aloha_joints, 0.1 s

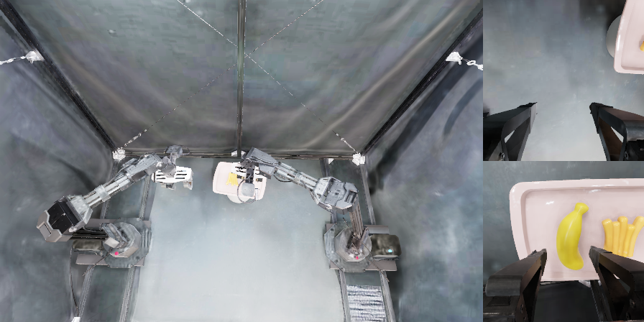R joints -29 27 -24 0 86 -111, 245 -45 159, 0 0 -100, 15 99 0, 46. L joints 45 -15 25 -10 72 -42, 185 225 200, -3 -22 -98, -4 -97 22, 62. Camera -217 0 1250, 45 -1 -89, 2 -100 2
[0.783, -0.265, 0.430, -0.170, 1.251, -0.726, 0.99, -0.502, 0.469, -0.417, -0.009, 1.499, -1.936, 0.74]

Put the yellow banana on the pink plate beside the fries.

[0.783, -0.265, 0.430, -0.170, 1.251, -0.726, 1.00, -0.513, 0.318, -0.286, -0.006, 1.512, -1.937, 0.84]
